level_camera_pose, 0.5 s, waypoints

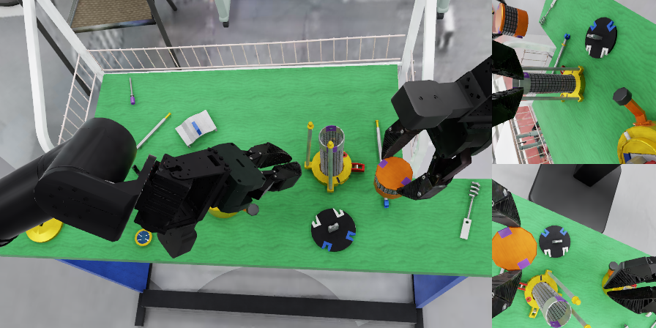R 111 700 270, -48 87 -11, -25 -1 97, 53. L -42 691 300, 56 71 44, -62 1 78, 12. Camera 874, -15 91 39, 99 16 0
R528675318452587489475499597053 L490673325556571544438501578012

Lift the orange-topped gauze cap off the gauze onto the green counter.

R533691306451587491480499598011 L490673325556571544438501578013
